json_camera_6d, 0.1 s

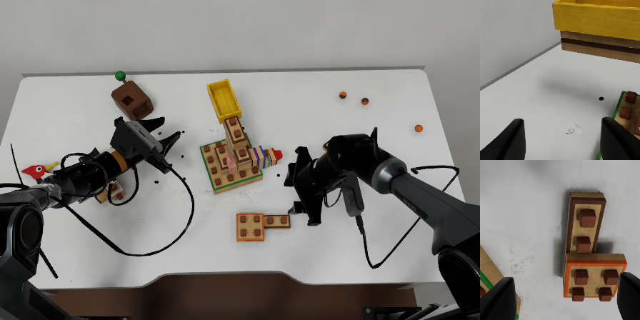R 114 81 782, -31 44 84, 8 89 -44, 58. L -163 -69 814, 64 -50 58, 72 65 -22, 45. Camera 850, -1 -44 -90
{"right": {"position": [0.114, 0.081, 0.782], "rotation": [0.947, 0.073, 0.314, 0.078, 0.894, -0.442], "gripper": 0.058}, "left": {"position": [-0.163, -0.069, 0.814], "rotation": [0.268, -0.566, -0.780, 0.724, 0.653, -0.224], "gripper": 0.045}}

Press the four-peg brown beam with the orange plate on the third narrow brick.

{"right": {"position": [0.114, 0.107, 0.791], "rotation": [0.962, 0.087, 0.259, 0.041, 0.891, -0.452], "gripper": 0.059}, "left": {"position": [-0.183, -0.094, 0.819], "rotation": [0.267, -0.577, -0.772, 0.786, 0.594, -0.172], "gripper": 0.046}}
